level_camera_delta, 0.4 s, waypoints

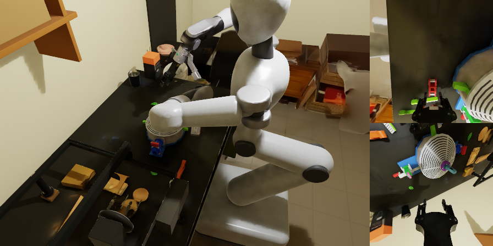R -107 732 1066, -51 84 -20, -42 -44 -80, 53. L 72 932 962, 3 97 26, -99 -1 13, 40. Camera 976, 0 69 72, 100 0 0

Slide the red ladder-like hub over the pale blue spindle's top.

R500500500500500500501 L501527506500500500501
